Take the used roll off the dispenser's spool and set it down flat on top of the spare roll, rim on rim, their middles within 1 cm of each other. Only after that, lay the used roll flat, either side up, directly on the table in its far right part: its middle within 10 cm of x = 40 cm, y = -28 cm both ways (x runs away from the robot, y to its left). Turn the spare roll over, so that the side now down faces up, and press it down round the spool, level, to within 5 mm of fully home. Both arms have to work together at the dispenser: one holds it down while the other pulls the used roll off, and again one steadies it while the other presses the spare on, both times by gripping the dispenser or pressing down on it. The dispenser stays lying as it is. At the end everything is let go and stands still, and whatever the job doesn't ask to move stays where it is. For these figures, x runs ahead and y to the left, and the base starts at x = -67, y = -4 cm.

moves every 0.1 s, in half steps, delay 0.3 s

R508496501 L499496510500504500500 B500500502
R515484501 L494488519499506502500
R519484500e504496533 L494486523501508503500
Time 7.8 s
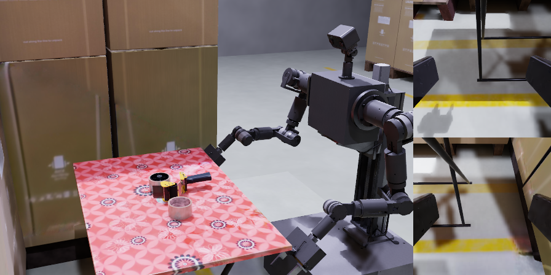C520 R482750797429567478470499595087e598709841 L561762610430567475468501595086e681712647 E500532

R517486499e498494544 L495488521501508503500
R516484501 L493488521499508502500
R517484500 L492486523499508502500
R517484500e500494530 L495486521499508502500
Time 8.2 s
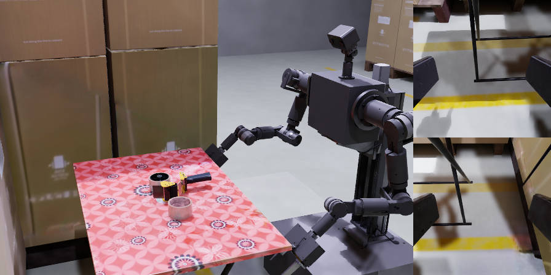C520 R485749797430568478470499595087e599710844 L560760614428566478471500596086e682712646 E500532

R517484500e496492537 L495488521500508500500
R515484501 L495488521502508501500
R515482499 L495486521501506503500
R515480499 L493486521499506502500
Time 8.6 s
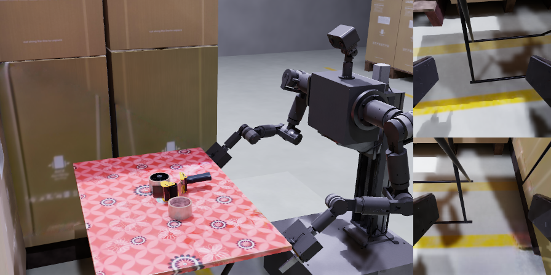C520 R490747798430568479470499595087e601709850 L559758620426565483478500598086e683712645 E500532

R515480499e500496519 L494486519499508502500
R515480499e499494521 L495486520501506503500
R515480499 L495486521501506503500
R516480497 L495486521499506502500
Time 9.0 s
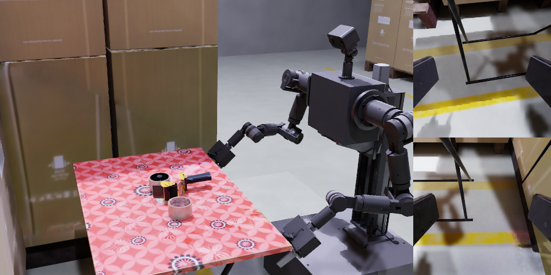C520 R494745798430568478470499595087e602708853 L559755625425565487483500598086e684712644 E500532

R515480499 L495486520500506500500
R511480498 L493486521500506500500e496498486
R510478495 L493486521499506502500
R510474495 L495486521499506502500
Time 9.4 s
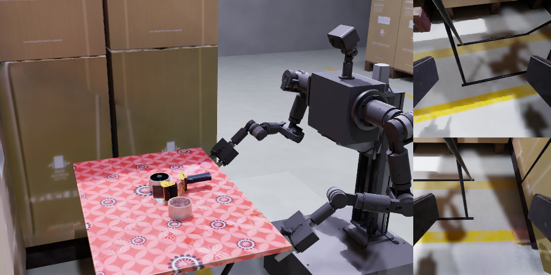C520 R499742798430568478470499595087e604708856 L558752630424565492488499599086e684712643 E500532

R510474495 L495486520502506501500
R510476495 L493484521501506503500
R511476498e496498507 L495484521499506502500
R511476498e496498507 L495484521500506500500
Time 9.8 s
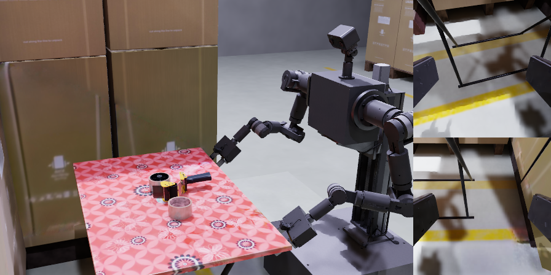C520 R501738798430568479470498595087e605708856 L558750636424564496493498600086e683712641 E500532

R510476497 L493484521499506502500
R508474494 L493484521
R508472494 L495486520502504501500
R506472494 L495484520502506501500e493498485
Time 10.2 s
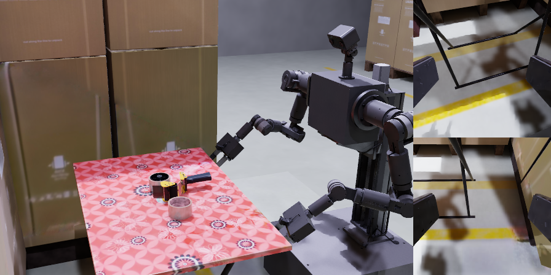C520 R505734797430568479470499595087e605708856 L557747641423564499498498600086e683712641 E500532

R506474496 L493484521499506502500
R506472496 L493484521499506502500
R508472494 L495484521
R508474494 L494484519499504502500
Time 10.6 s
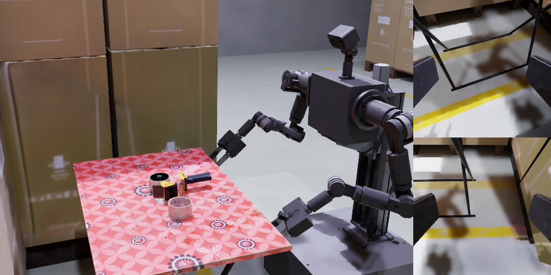C520 R507731797430568479470499595087e604708856 L557744645423564502501497600086e682712640 E500532

R506474494 L494486519499506502500e489498488
R506474496 L494486519500506500500e489498488
R506472496 L494482519500506500500
R506472494 L493482521501506503500
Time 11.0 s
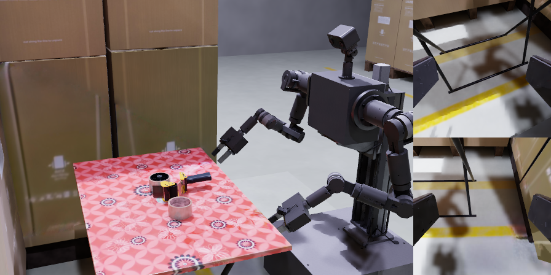C520 R509726796430568479470499595087e603708854 L556741651423563506505498600086e680712640 E500532

R506472494 L493484521
R506472494 L493484521499504502500
R508472494 L494482519497508501500e465464397
R508474496 L494482517497508501500e462462409
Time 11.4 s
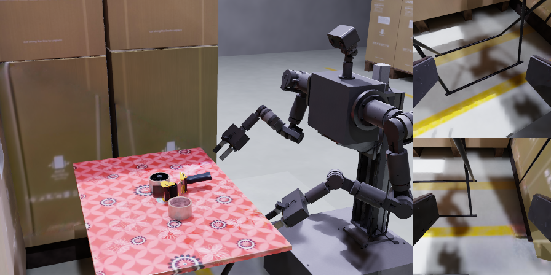C520 R511722795430568479470499595087e602708853 L555738656423563510510497599086e677711637 E500532

R506474496 L494484519499506502500
R506474494 L492482518499504502500
R506472494 L492482518499504502500
R506472494 L492480518499506502500
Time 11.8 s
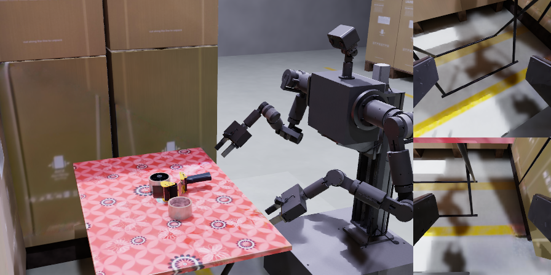C520 R513718794430568479470499595087e600708851 L555735661424563513513496599086e672706621 E500532

R509472492 L493482521499506502500
R511474491e553484414 L492482518497506501500
R509476492 L491482520499506502500
R508470496 L490476522501506503500
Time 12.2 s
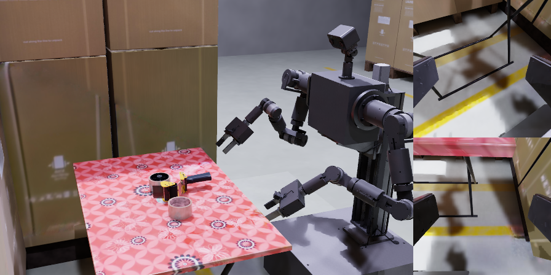C520 R515713793429568479469497595087e604710839 L554732666424563516517495598086e666700613 E500532

R508472496 L493480521e510486533
R507472492499494502500 L493478521499504502500e512486538
R508472490499492502500 L493480521502506501500
R507472492499492502500 L491476520502506501500
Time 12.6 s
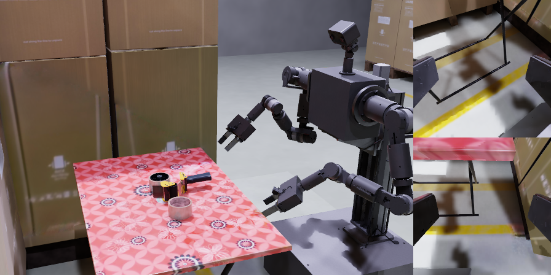C520 R517709792430568479469498595087e612706828 L554729670424562519521496598086e663695613 E500532

R506474489497492501500 L491478520500506500500e504476527
R506472489497492501500 L493476521499506502500e506480532
R508472490499492502500 L494478523502504501500
R508472490499492502500 L493480521502504501500
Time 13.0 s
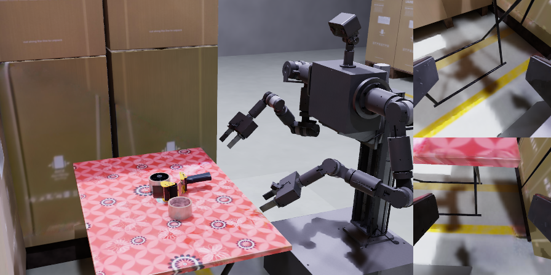C520 R520704790431568475465499593087e617698832 L553725676425562522526496597086e665690619 E500532

R505476485499490502500 L491478520499506502500
R502480482499490502500 L491478520499506502500
R502482482499492502500 L491480520501506503500e496500524
R503482480499492502500 L491480520501506503500e497502527
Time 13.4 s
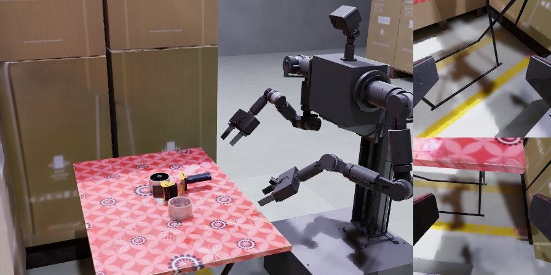C520 R521701788433568471460500592087e619692836 L552722680426562525529495596086e665686623 E500532

R503482478499490502500 L491480520502504501500
R503482480497490501500e488488511 L491480520500506500500
R501484490 L492484510
R500490487499496502500 L492486510499504502500e499506521
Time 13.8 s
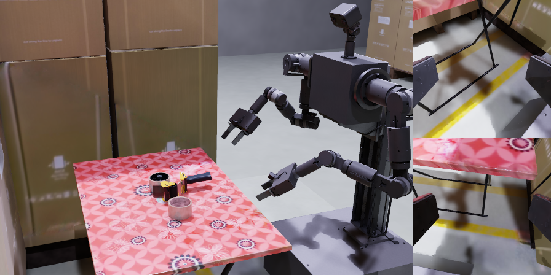C520 R523699783435568465453500588087e617690838 L551718686426561529534495594086e664685627 E500532

R501490479499492504500 L492482518499504502500e495508526
R500490477499490502500e465494534 L493482521502504501500
R498492476499492502500e455492539 L492480518502506501500
R497490478499490504500 L489480520500506500500
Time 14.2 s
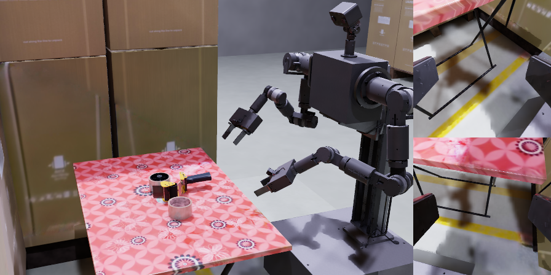C520 R524697780437568462448500586087e615688840 L550716689428561532538496593086e661684629 E500532

R500492477499490502500 L489480520499506502500e488504523
R500492475499492502500 L491478520501506503500e493506527
R500490477499492502500e456486536 L493482521502506501500
R498492476499490502500e446482547 L489480520500508500500
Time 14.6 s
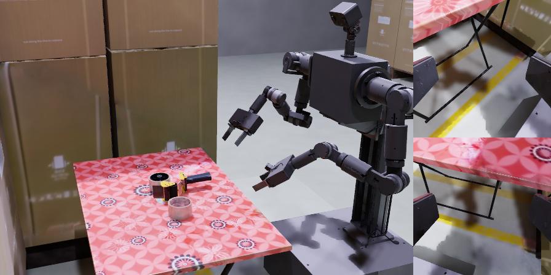C520 R525697775440567457442501582087e608687846 L549712694429561535542496591086e658684630 E500532

R496494480499490504500 L488478517499508502500
R500492475497492501500 L490478518501506503500e488502521
R498492476499492502500e459484522 L489478520501506503500e490504528
R498492476499490502500e450478534 L490480522502506501500
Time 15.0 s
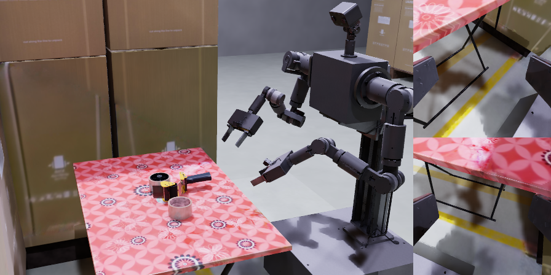C520 R525697770442567453437500578087e601685851 L548708699431561539546495589086e655684633 E500532

R497494478499490502500 L489480520500506500500
R498494476499490504500 L489478520499508502500
R500492475499490502500e467482516 L490478518501508503500e485498518
R500492477497492501500e457478519 L490478518502506501500e486500523
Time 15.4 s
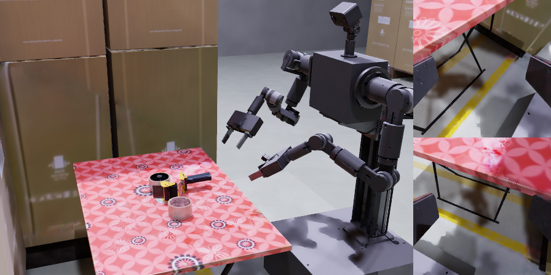C520 R525697765446567449432501574087e594683854 L547705703433560543550495586086e652684637 E500532

R500494477499490502500 L489478520502508501500
R500494475499490502500 L487478519499508502500
R500492475497492501500 L487478519499508502500
R500492475497492501500e468480508 L487476519501508503500e482494517
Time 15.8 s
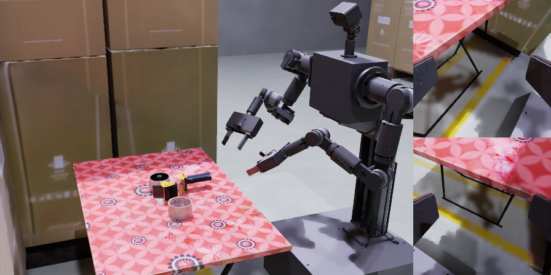C520 R525697760448566445428501569087e589680856 L546702707435560546555495584086e649683639 E500532

R498494474499490502500e460476512 L487476519501508503500e483494519
R498494474499490504500 L489478520502508501500
R500492475499490502500 L488478517502508501500
R500490477499490502500e470480502 L486478516501508503500
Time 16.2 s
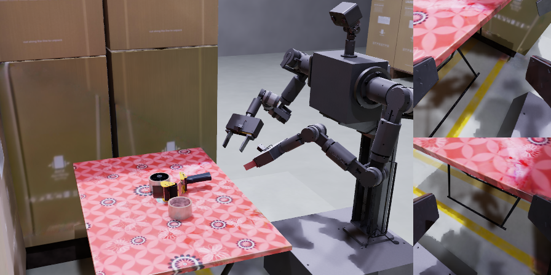C520 R526697754453566442423502564087e584678856 L544697712438559551561496579086e644681640 E500532

R500486477497492501500e466476507 L486476516499510502500
R499486478497492501500 L487478514499510502500
R498488480499492502500 L487478514501508503500e482490511
R498488480499492502500 L489480513501506503500e483490511
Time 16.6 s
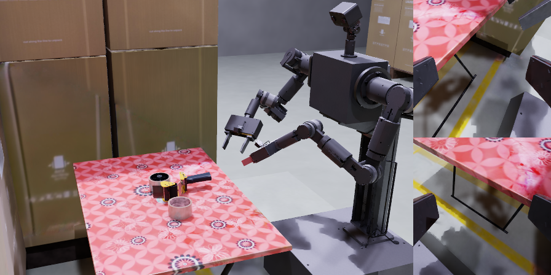C520 R526697750457566438419501559087e579675856 L543695716441559555565495576086e640679641 E500532

R500488481497492501500e473478504 L491482514502506501500
R500488487e473476510 L491486508
R497482490 L489482509501506503500
R496474488499496502500 L485478512501510503500
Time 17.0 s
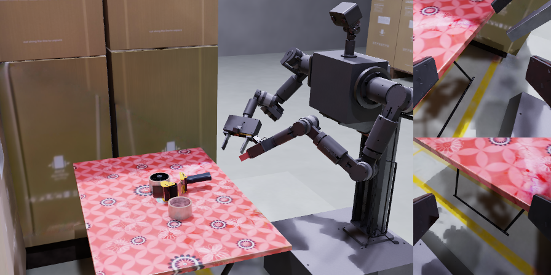C520 R526696746460566436416502554087e574672856 L541691719444559559570496571086e635676642 E500532

R496472488499494502500 L484474516501512503500
R496472488499494502500e472472501 L484474516501512503500
R498472487e470470502 L484474516501512503500
R498476489499496502500 L485478512499508502500
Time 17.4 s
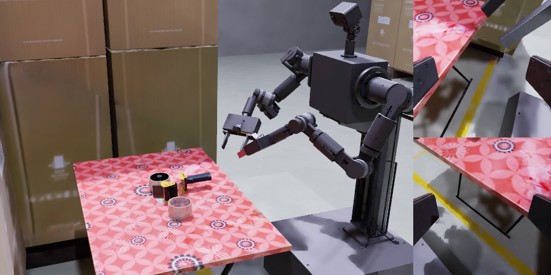C520 R525694744462565435415502552087e570668856 L539688722448558562575496566086e631673641 E500532

R498484495 L490486505
R499492497 L495492502
R501494498 L496496499
R501492498 L496494499
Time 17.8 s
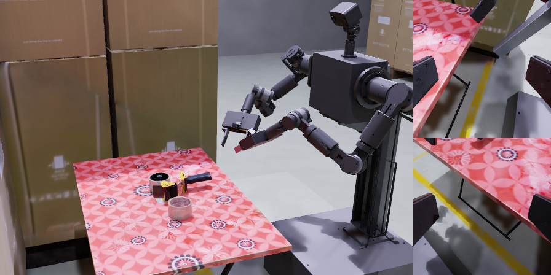C520 R525690741464565434413502550087e565664855 L537685725452558566579497561086e626669641 E500532

R499492497 L496494499
R499492497 L496494499
R501496498 L497496501
hold
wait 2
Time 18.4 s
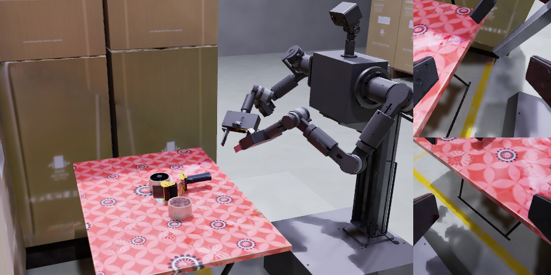C520 R525690741464565434413502549087e564664855 L536684725452558566579497561086e625668641 E500532

B505500501
B510500502
B515500503
B518500504
B519501504
B519501504
B519501504
B520501504
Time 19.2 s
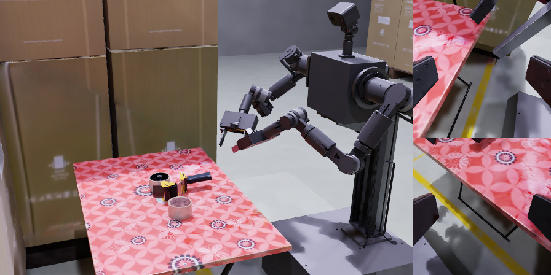C520 R522690740464565433413502549087e561664853 L533684723452558565579497561086e623668640 E500532

B520501504
B520501504
B520501504
B519501505
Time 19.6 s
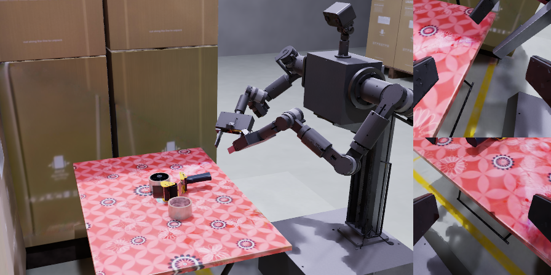C520 R517690737465565433412502548087e556664851 L529684721451558565579497562086e619668638 E500532

B519502505
B519502504
B520502504
B520501504
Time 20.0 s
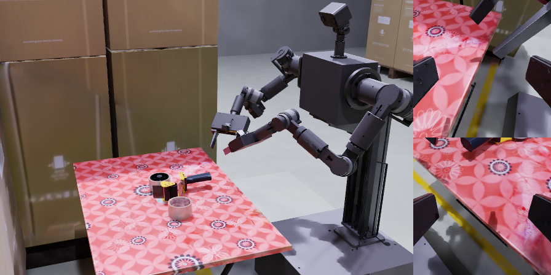C520 R513690734465565433412502548087e551664849 L525684718451558565578497562086e615668636 E500532

B520501504
B520501505
B519502505
B519502504
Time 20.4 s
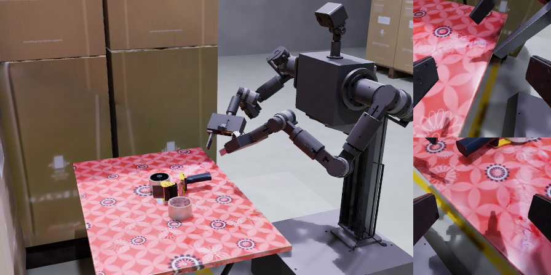C520 R508690731466565433412502547087e545664845 L520684715450558564577497563086e611668634 E500532

B519502504
B520501504
B520501504
B520501504
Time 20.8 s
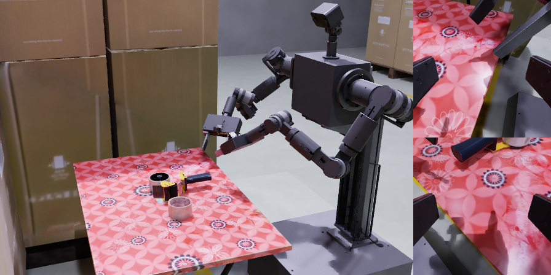C520 R503690728466565432411502546087e539664843 L515684712449558564577497564086e607668632 E500532

B520501505
B519501505
B519501504
B519502504
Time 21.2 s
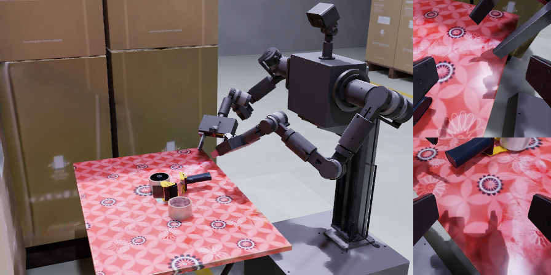C520 R499690725467565432411502545087e533664840 L511684709449558564576497564086e603668629 E500532

B519502504
B520502504
B520501505
B520501505
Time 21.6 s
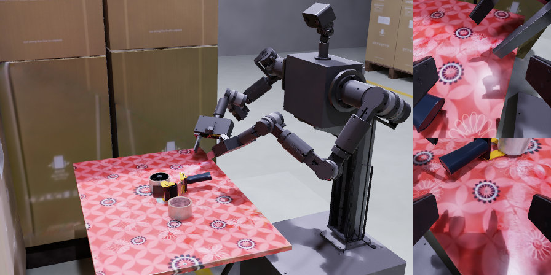C520 R494690722467565432411502545087e528664837 L507684706448558563576497565086e600668627 E500532

B520501504
B520501504
B519501504
B519502504
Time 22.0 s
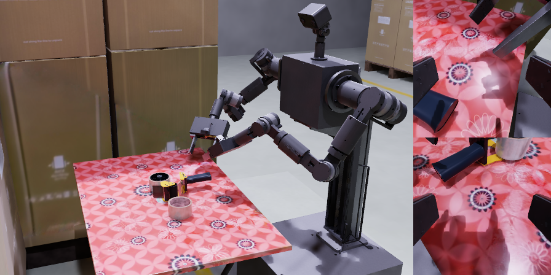C520 R490690718468565431410502544087e522664834 L502684703448558563575497566086e596668625 E500532

B519502504
B520502505
B520501505
B520501504
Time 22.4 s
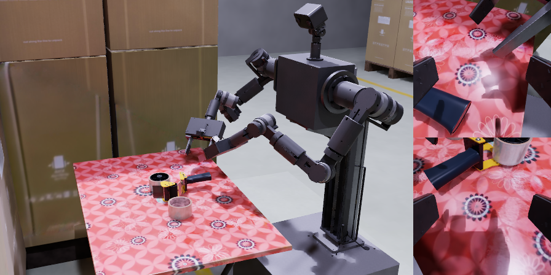C520 R485690715468565431410502543087e517664831 L498684700447558562575497566086e592668622 E500532

B520501504
B519501504
B519501504
B519501505
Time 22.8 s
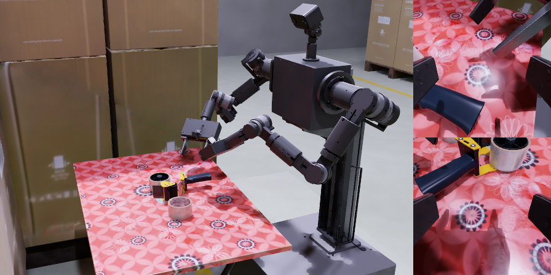C520 R481690712469565431409502542087e512664828 L493684696447558562574497567086e588668620 E500532

B520502505
B520502505
B520502504
B520501504
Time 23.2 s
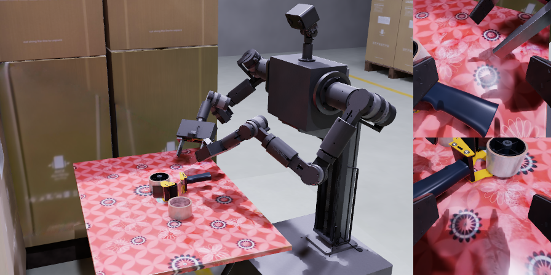C520 R477690709469565431409502542087e507664826 L490684694446558561574497567086e585668618 E500532

B520501504
B520501504
B520501504
B519501504
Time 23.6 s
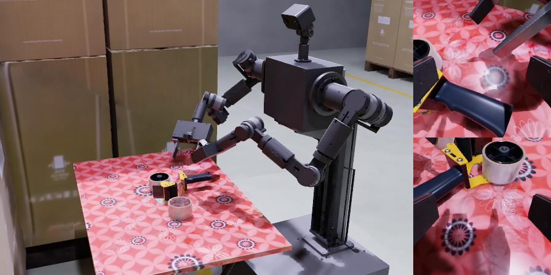C520 R472690705470565430409502541087e502664822 L485684690446558561573497568086e582668615 E500532

B519501505
B519502505
B519502505
B520502504
